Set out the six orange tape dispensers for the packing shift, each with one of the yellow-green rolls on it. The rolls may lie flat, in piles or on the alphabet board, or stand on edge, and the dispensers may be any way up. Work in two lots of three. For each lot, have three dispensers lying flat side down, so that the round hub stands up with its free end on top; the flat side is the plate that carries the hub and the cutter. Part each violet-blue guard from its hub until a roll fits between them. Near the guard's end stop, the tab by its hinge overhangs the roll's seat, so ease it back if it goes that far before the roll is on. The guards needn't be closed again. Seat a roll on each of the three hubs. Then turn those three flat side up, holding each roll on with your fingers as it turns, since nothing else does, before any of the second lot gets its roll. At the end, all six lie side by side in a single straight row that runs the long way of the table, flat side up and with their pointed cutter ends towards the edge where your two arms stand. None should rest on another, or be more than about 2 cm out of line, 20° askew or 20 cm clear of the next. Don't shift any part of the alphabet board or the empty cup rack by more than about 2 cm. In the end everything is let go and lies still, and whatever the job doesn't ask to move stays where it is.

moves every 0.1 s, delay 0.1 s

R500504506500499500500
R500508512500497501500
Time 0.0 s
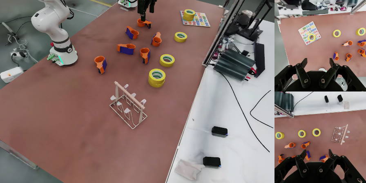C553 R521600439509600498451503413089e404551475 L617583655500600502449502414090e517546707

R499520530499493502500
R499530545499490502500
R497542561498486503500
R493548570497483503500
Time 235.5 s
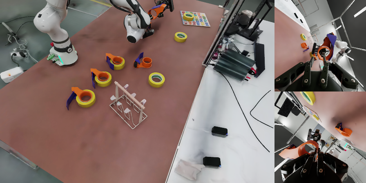C553 R539659567541500591430564532008e438571480 L554661578458500409462409517042e540561689

R496500499
R496500499
R496500499
R496501498 L496501490500500502500
R496501498 L493502481499500504500
R496500498 L490504473499501506500
R497499499 L488506468500502507500
R497499499 L490506472500502506500
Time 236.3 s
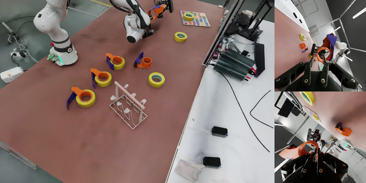C553 R538660567542500591430564532008e438571480 L552661573458497409464409519042e541562688

R497499499 L493505477501501505500
R497499499 L495503482502500503500
R497499499 L496502485503500502500
R497499499 L495501486503500502500
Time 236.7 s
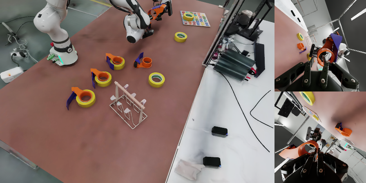C553 R538660567542500591430564532008e438571480 L550662567458494410468408522042e543566684

R498499499 L494502485504500501500
R498498499 L495503488504501501500
R499498499 L496504492504501501500
L498504495504500502460
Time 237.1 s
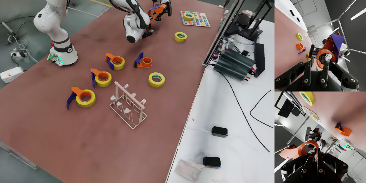C553 R538659567542500591430564532008e437570480 L548661564458493410468408522042e543566683

L500504496504500502460
L500504497504500502460
L499504497504500501476
L499502497504500502492
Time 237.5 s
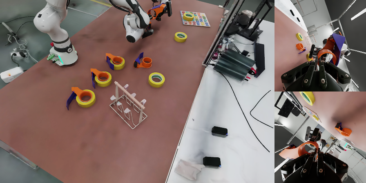C553 R538659567542500591430564532008e437570480 L548662564458493410468408522009e543566683

L499502497504500502492
L499503497504500502492
L499503497504500502492
L499503497504500502492
L499503497504500502492
L499503497504500502492
L499502497504501502492
L499502498503501501492
L499501499
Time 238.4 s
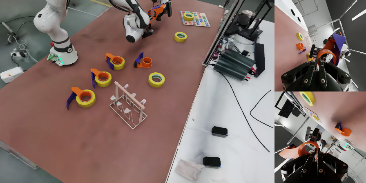C553 R538659566542501591430564532008e437570480 L548662563458494410468407521009e543566682

R499500502 L498501500
R499500502 L498501500
R499500502 L498501500
R499500502 L498501500
R499500502 L498501500
R499500502
R499500502
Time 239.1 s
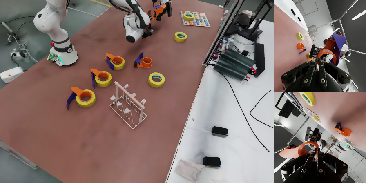C553 R538659566542501591430564532008e437570479 L548662563458495410469407520009e543566682

R500499502
R500499503
R500499503
R500499503500499499534
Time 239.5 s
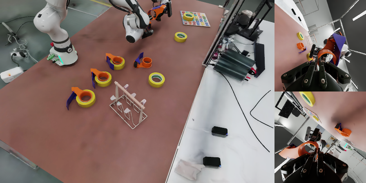C553 R538660566542501591430564532008e437570479 L548662563458495409469407519009e543566682

R500499503500499499534
R500499503500499499533
R500500502501499501520 L500496502
R501502500501499501507 L502495503
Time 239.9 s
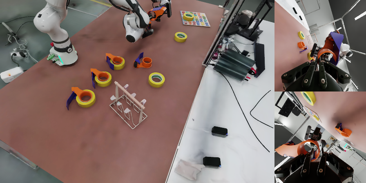C553 R537659567542501591431566531038e437570480 L547663562457497410469406517008e542566682

R501502499 L503496504
R501502499 L502496504
R501502499 L502496504
R501502499 L501496504
R501502499 L501496504
R501502499 L501496504
R501502499 L501496504
R498502492 L501497504
R496502486 L500497504
R488502471 L503497510
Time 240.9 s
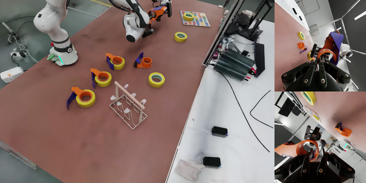C553 R537659567542500591431566532041e437570479 L548663562458497410469407517008e542566682

R480502458 L505498517
R478501458 L507498521499500499493
R479499463 L508499524
R483497478 L509501523501500489493
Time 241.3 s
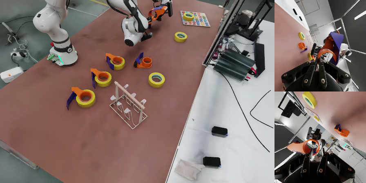C553 R535660557543499590431565533041e436569476 L550663565457498410468407517008e542566683

R486496491 L509503522502501480493
R488496499 L515508524506503464493
R490496501 L519512528509505451493
R493497500 L522514531510510443493
